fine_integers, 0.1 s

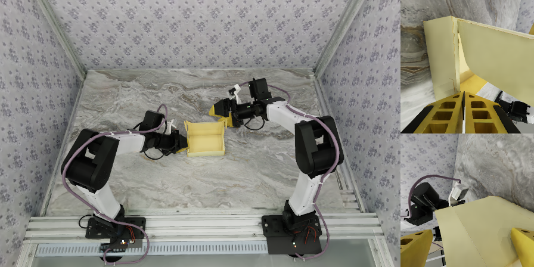R 364 -54 149, 5 92 -40, 21 -40 -89, 91. L 294 61 53, 12 -80 -59, 2 -59 81, 0. Camera -186 15 942, 52 -1 -86, -1 -100 0
36429,-5397,14926,-19754,-1800,-1853,9136,29394,6059,5281,22001,905,1258,0

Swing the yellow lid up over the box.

35284,-5682,15631,-19950,-1889,-2339,9184,29399,6054,5306,22001,902,1259,0
